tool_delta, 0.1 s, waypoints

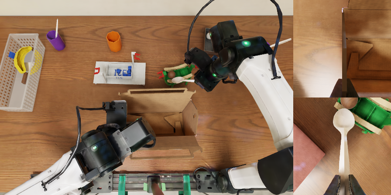R 181 605 270, -21 97 12, 66 5 75, 10. L -79 604 112, -4 86 50, 100 1 6, 3. Camera 788, 1 94 33, 100 -1 0

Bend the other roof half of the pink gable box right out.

R512509494495492502490 L500500500499500500497
